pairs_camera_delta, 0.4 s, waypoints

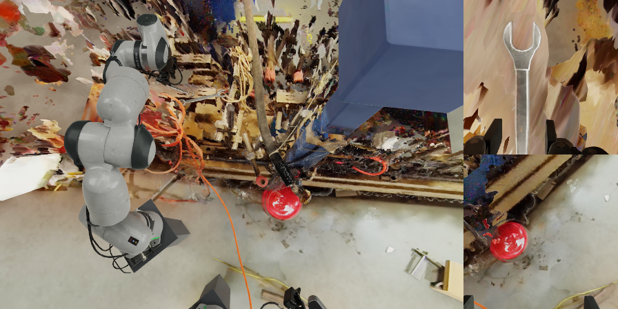R 230 444 762, 37 -2 93, 62 74 -24, 89. L -283 -345 1183, 0 30 95, 44 -86 27, 40. Camera 2101, 0 -28 -96

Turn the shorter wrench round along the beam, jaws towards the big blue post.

L: position x=+2 y=+8 z=+26 rotation rx=+1.2 ry=+0.1 rz=-0.8 grip=+1
